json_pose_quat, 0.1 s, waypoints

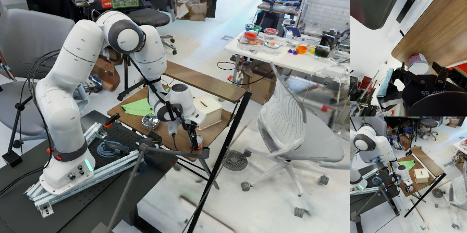R 480 -267 31, 17 -17 -97, 71 70 0, 90. Camera -321 -773 975, 61 48 -64, 62 -79 0
{"arm": {"position": [0.480, -0.267, 0.031], "rotation": [0.110, 0.382, 0.917, -0.045], "gripper": 0.090}}

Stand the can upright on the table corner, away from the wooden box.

{"arm": {"position": [0.477, -0.267, 0.038], "rotation": [0.109, 0.385, 0.916, -0.045], "gripper": 0.091}}
